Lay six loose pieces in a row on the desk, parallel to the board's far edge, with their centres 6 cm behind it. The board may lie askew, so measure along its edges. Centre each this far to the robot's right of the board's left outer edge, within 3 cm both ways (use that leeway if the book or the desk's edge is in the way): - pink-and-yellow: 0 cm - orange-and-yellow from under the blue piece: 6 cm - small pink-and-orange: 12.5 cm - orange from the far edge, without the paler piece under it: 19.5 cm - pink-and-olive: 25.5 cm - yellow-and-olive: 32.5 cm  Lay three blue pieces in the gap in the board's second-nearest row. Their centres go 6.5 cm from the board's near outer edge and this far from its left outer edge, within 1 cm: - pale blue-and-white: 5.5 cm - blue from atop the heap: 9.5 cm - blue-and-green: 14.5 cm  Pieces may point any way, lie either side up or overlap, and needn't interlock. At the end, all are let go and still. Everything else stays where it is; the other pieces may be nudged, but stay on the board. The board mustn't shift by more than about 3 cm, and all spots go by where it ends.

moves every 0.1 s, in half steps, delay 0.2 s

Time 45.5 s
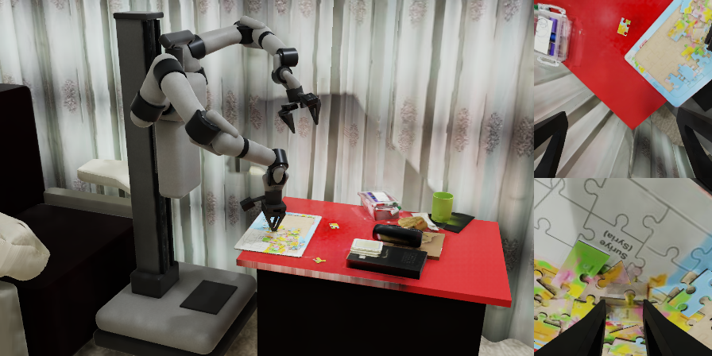C520 R505702675500600500477500597029e455602632 L533625715529595488413521455089e480551782

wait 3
R516494490500510500500
R532488482499518498500
R561490463501542496500
R579494454502562493500
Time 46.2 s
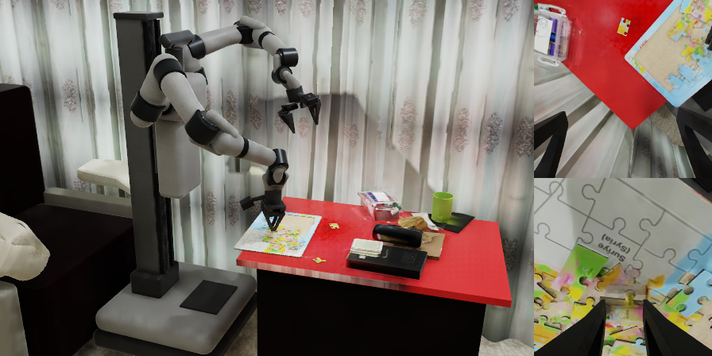C520 R505702674499600500480500598029e455602632 L533625715529595488413521455089e480551782

R582500451500570494500
R569504462502570495500
R566506470502572495500
R566504465502572495500
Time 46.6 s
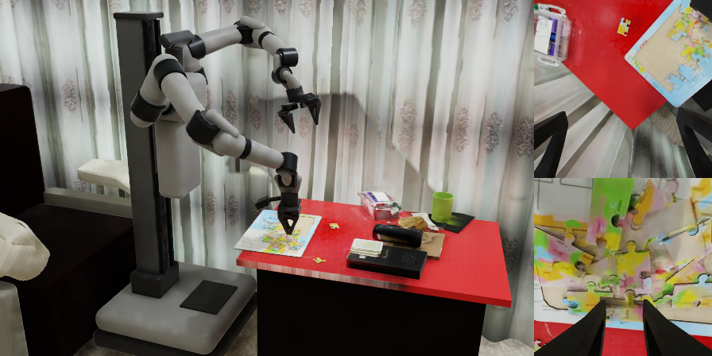C520 R520700664503600500524500597029e456603632 L533625715529595488413521455089e480551782

R569504462502572495500
R571506462502572495500
R570512464503564497500
R568518469503554497500
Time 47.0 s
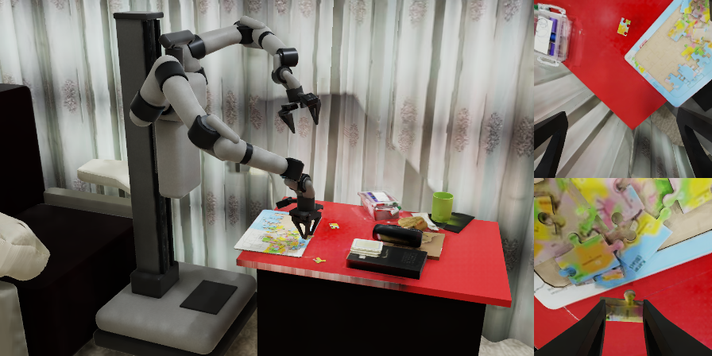C520 R535700655507600498570496571029e457607634 L533625715529595488413521455089e480551782

R542530487501532497500
R516540503500514500500
R505528509
R506510504
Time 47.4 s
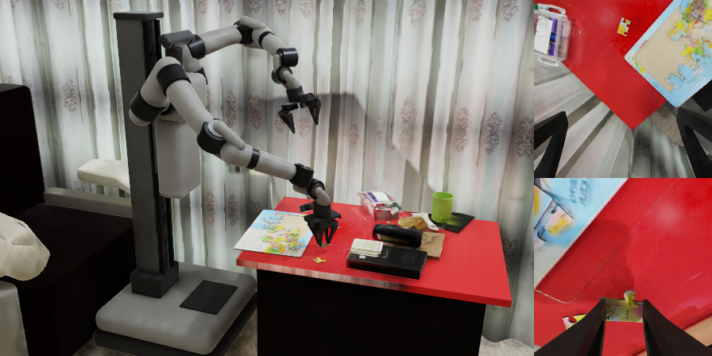C520 R545704649507600497589495545029e462611639 L533625715529595488413521455089e480551782

R509498501501500496515
R511496500501500496515
R508496499499500496509
R508498497
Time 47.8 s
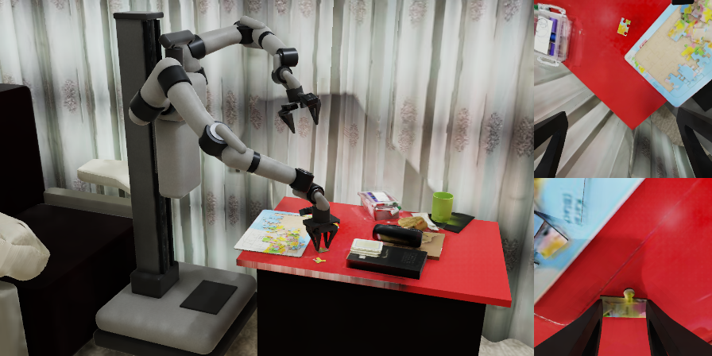C520 R544707650506600498590496544038e463613641 L533625715529595488413521455089e480551782

R506498500
R504498501
hold
hold
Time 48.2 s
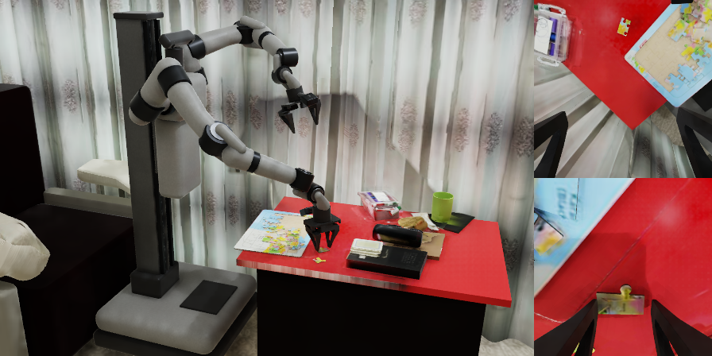C520 R545707650507600497590495544042e463613641 L533625715529595488413521455089e480551782

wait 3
R491478505500502500500
R481456511501504502500
R439456526501510504485
R404472528500516506485
R376496539502520512493
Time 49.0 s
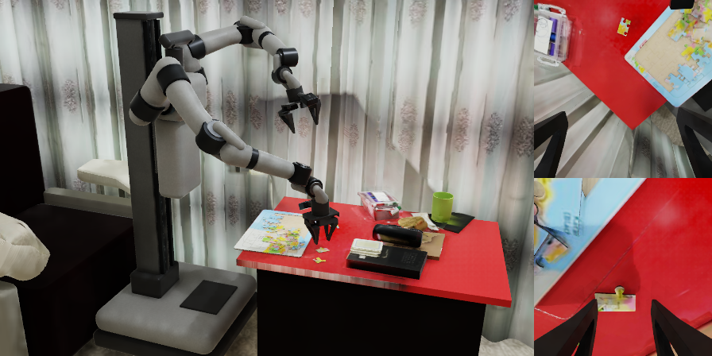C520 R544701654509600498590492542039e459611637 L533625715529595488413521455089e480551782

R375504537502524512500
R377504542502524510500
R383500547503522508500
R396508546505518507500
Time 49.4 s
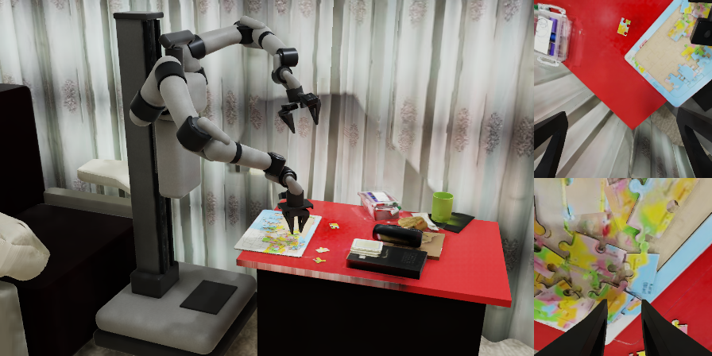C520 R521699663504600498596497529027e449606627 L533625715529595488413521455089e480551782

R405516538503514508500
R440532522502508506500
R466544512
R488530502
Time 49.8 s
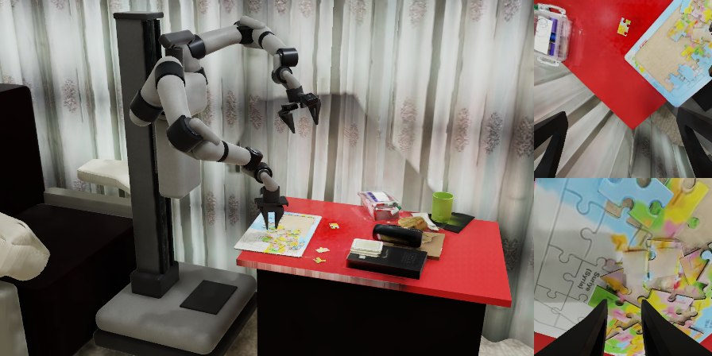C520 R502701672501600499598500518027e443605624 L533625715529595488413521455089e480551782

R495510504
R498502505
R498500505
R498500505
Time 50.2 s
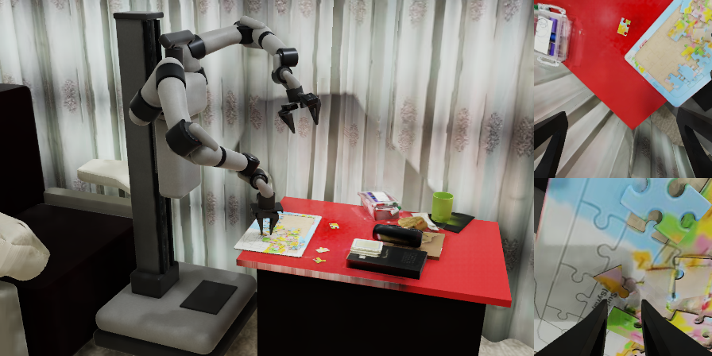C520 R500705672499600499599501517027e442608624 L533625715529595488413521455089e480551782

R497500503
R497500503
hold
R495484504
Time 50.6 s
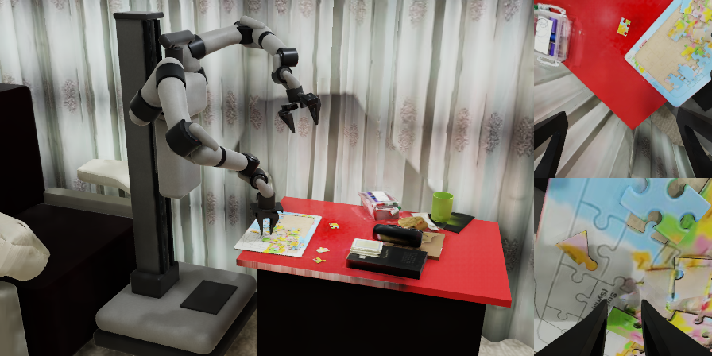C520 R500705672499600499599501517027e442608624 L533625715529595488413521455089e480551782

R492466507
R471466525
R449476535
R440504545
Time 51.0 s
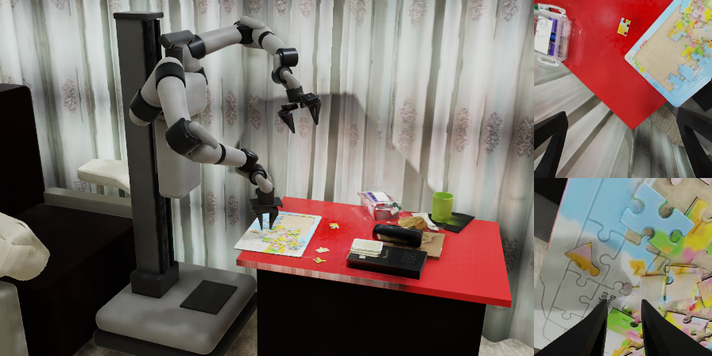C520 R499701676501600500598499518027e442607624 L533625715529595488413521455089e480551782

R454522538
R481530518
R493532509
R499522498
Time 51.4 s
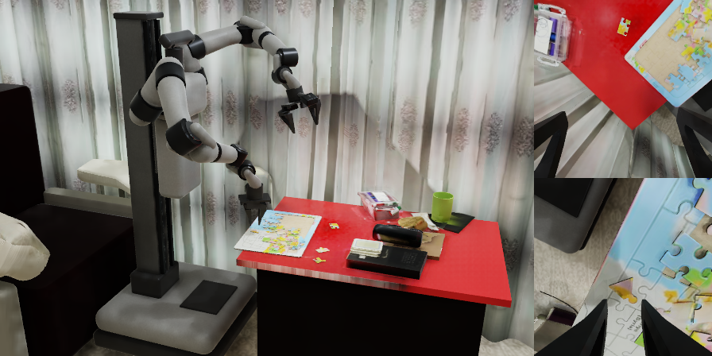C520 R489702683499600500598501517027e442608625 L533625715529595488413521455089e480551782

R499510498
hold
hold
hold
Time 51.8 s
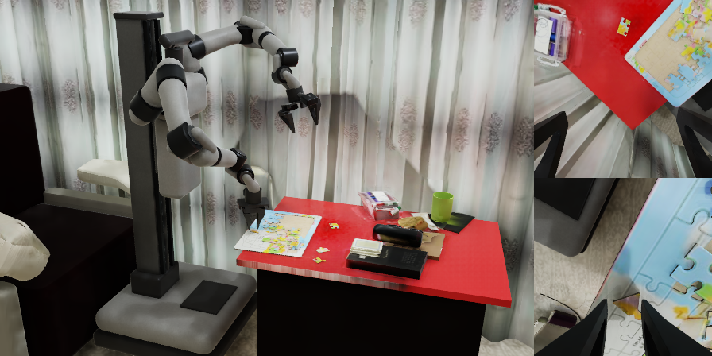C520 R488705683499600499599501517027e442611626 L533625715529595488413521455089e480551782

hold
R501502502
R502506499500498500500
R502508499
R500508500
R501508502
R500510500
R499510498
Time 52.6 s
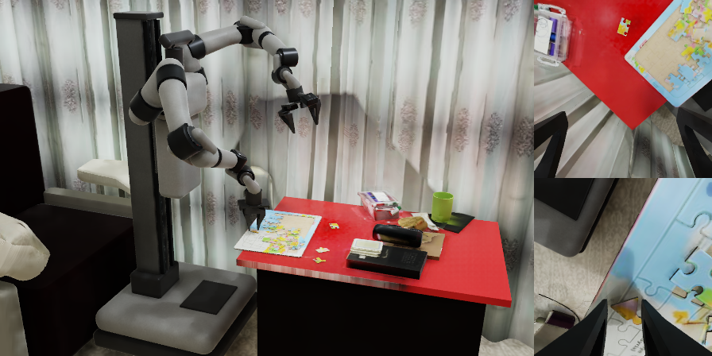C520 R489707683499600499598501518027e443611626 L533625715529595488413521455089e480551782

R500500500
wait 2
R500498500
R499496498
R497498499
R497500499500500500495
R500498500500500500495
R502498499500500500494
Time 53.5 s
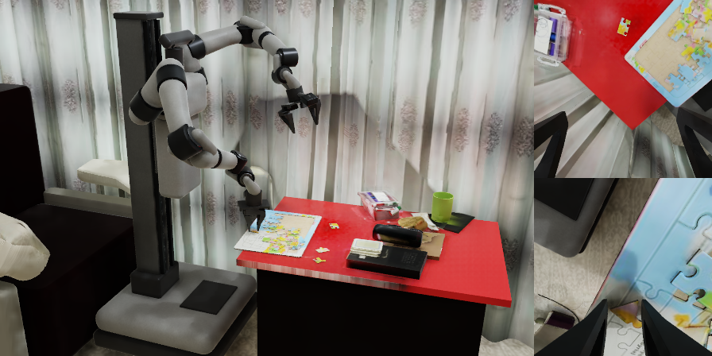C520 R489707683499600499598501518026e443612626 L533625715529595488413521455089e480551782

R499498498500500500494
R497500499500500500494
R498500501500500500494
R501500497500500500494
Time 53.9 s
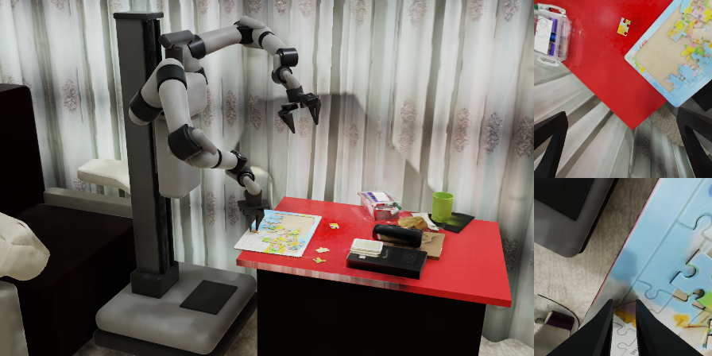C520 R489707683499600500598501518017e443612626 L533625715529595488413521455089e480551782

R501500497500500500495
R499496498500500500507
R499490498
R500474500
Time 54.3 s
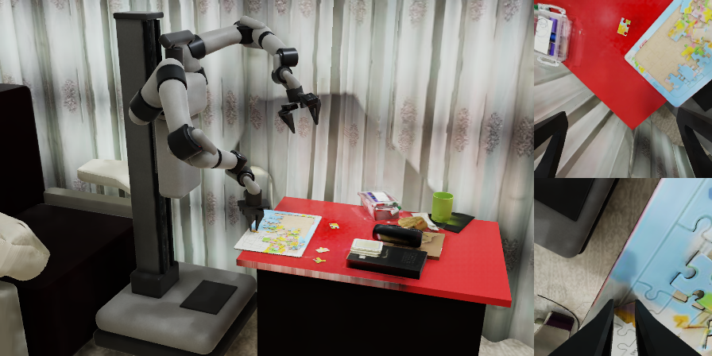C520 R489707683499600500598501518016e443611626 L533625715529595488413521455089e480551782

R499462498
R501474496
R495494493
R494502496
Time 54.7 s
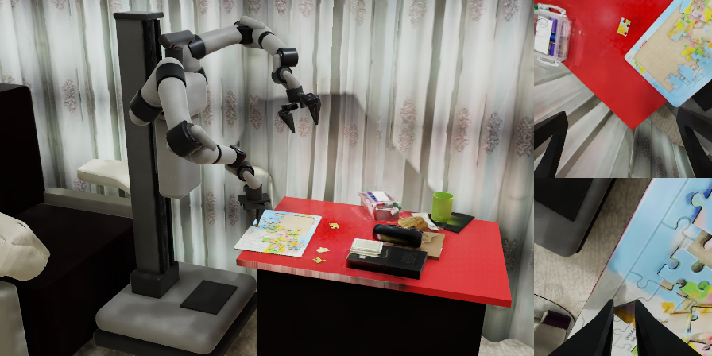C520 R490702684502600501598498519016e442609625 L533625715529595488413521455089e480551782

R494502496
R494502496
R492502496
R497502497
hold
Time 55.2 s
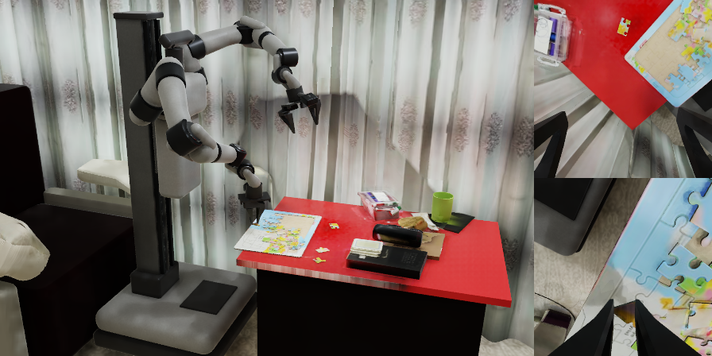C520 R490701684501600500598499519016e442608625 L533625715529595488413521455089e480551782

hold
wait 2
R521496499
R540492500
R584490502500500494500
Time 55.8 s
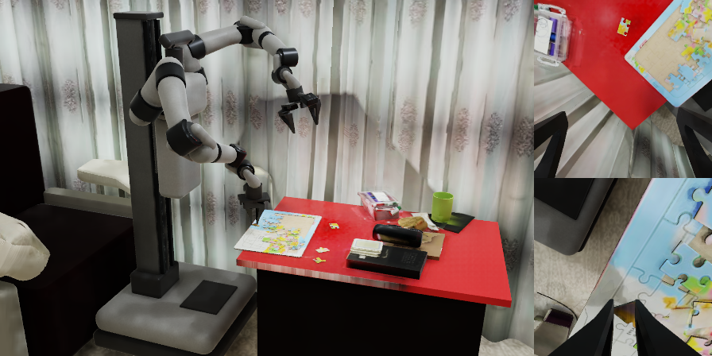C520 R489701683500600500598500518016e443608625 L533625715529595488413521455089e480551782

R608494510501496491500
R622496507500498489500
R619496510500496489500
R619496512502496489500
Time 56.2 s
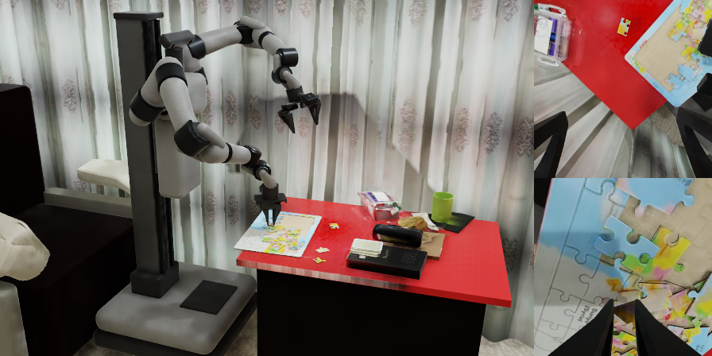C520 R506701681503600498599497516016e448610629 L533625715529595488413521455089e480551782

R621498512502496487500
R621500512500496487500
R620500514500496489500
R608506516501496491500
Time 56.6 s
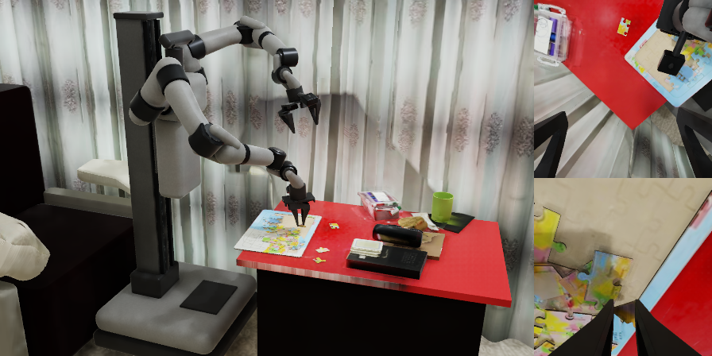C520 R532701680511599498598490516016e458613637 L533625715529595488413521455089e480551782

R593510517502496493500
R555526518
R526534520
R509522518
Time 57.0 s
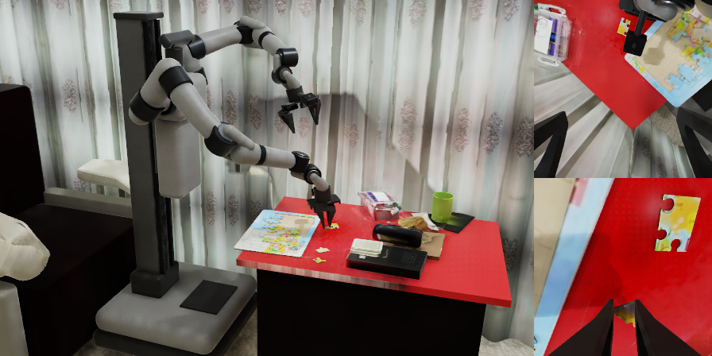C520 R552703679515599498598485516016e466616650 L533625715529595488413521455089e480551782

R505506513
R509494507501498496514
R511492507501498496512
R511492507501498496506
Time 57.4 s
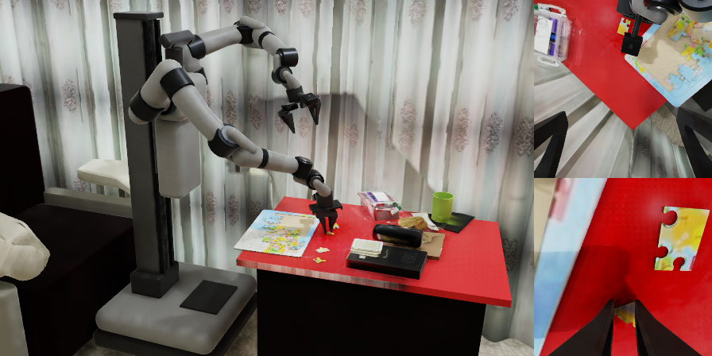C520 R552708681514599498598487516019e468619654 L533625715529595488413521455089e480551782

R509494507
R506496504
R503498503
R503498503
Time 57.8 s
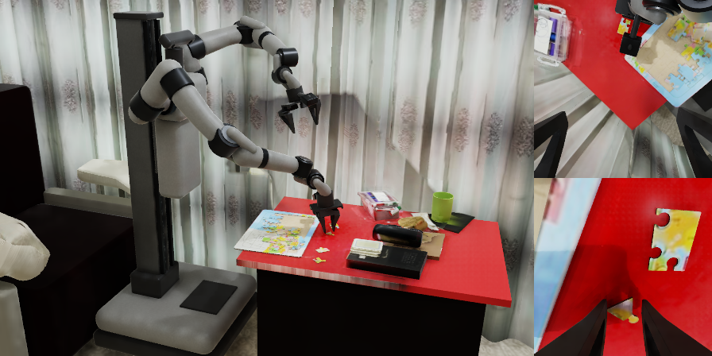C520 R553707681515599498598485517027e468619654 L533625715529595488413521455089e480551782

hold
hold
hold
hold
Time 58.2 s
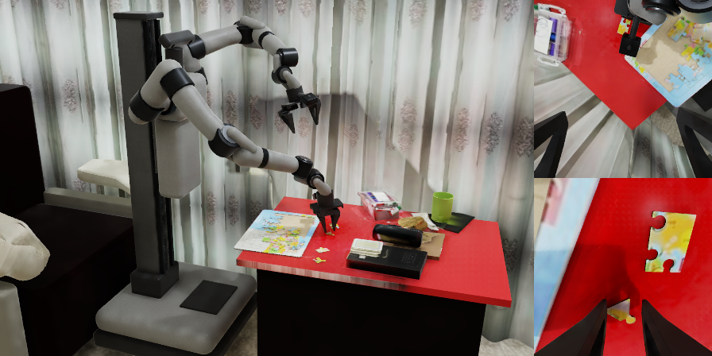C520 R554707682516599499597485517027e468618654 L533625715529595488413521455089e480551782

R496480495
R491460493501504502500
R461458467500514506507
R428474441500524513507
R407496419500532517505
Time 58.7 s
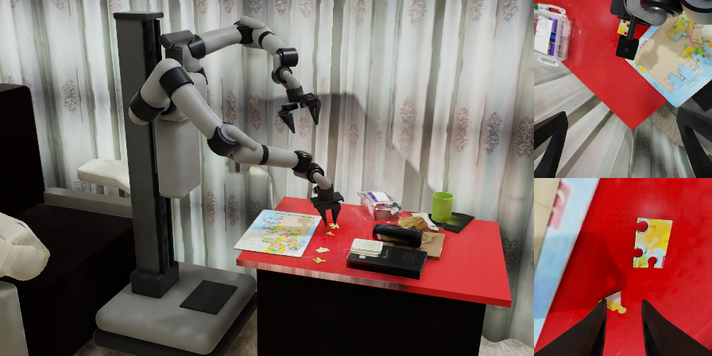C520 R554700683518598500597483517029e467617651 L533625715529595488413521455089e480551782

R401506415500536519500
R399510420501536521500
R403508427502534518500
R416518437501526515500
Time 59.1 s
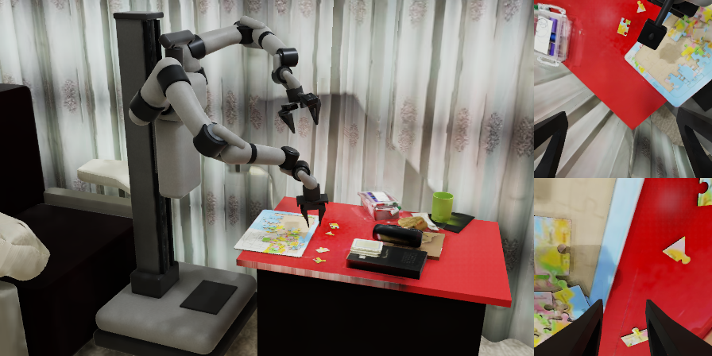C520 R537698671509600499600491496034e458613637 L533625715529595488413521455089e480551782

R425528444500520513500
R449540470501512508500
R474544488500506506500
R489528500
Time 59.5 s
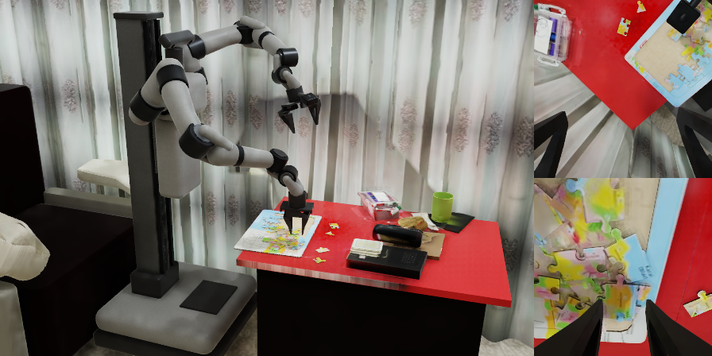C520 R523700659501600499598499480034e451612630 L533625715529595488413521455089e480551782

R494512502
R496504501
R496502501
hold
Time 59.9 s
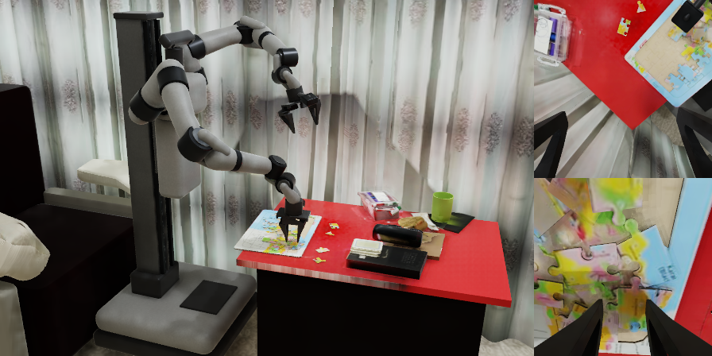C520 R521705658498600499597501478034e450614630 L533625715529595488413521455089e480551782

R496502499
R496502501
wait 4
R504502499500502500500
R509502501500504500500
R510502503502504499500
R511502502500506500500
R511504500500508500500
R510504503500506500500
R504506501
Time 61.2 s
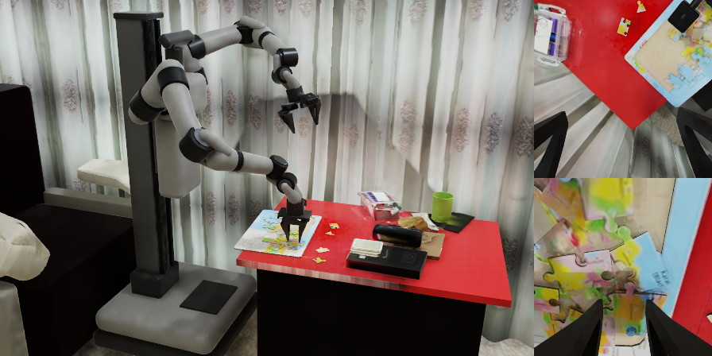C520 R522705659499600499597501476034e451615631 L533625715529595488413521455089e480551782

R501508497
R501510496
R503510497
R502510499
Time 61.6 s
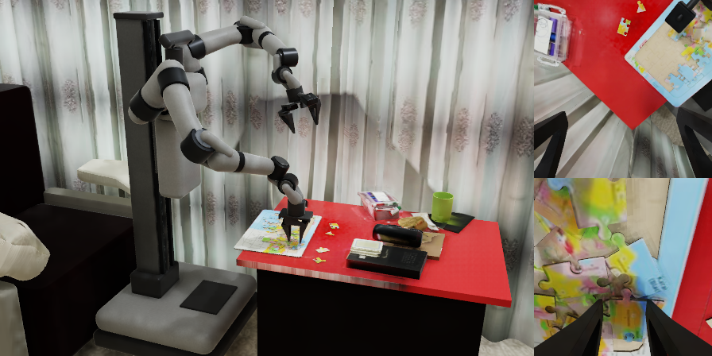C520 R523706660498600499597501474034e451616632 L533625715529595488413521455089e480551782

R500500500
R500500500
hold
hold
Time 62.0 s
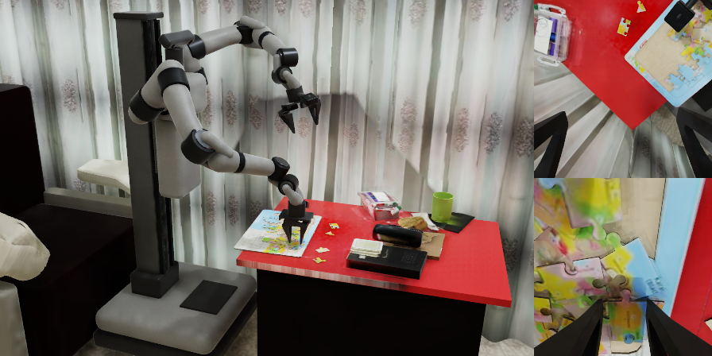C520 R523707659499600499596501474034e452616632 L533625715529595488413521455089e480551782

R500500500500500500495
R500502500500500500495
R500502500500500500494
R500502500500500500494
R500502500500500500494
R500502500500500500494
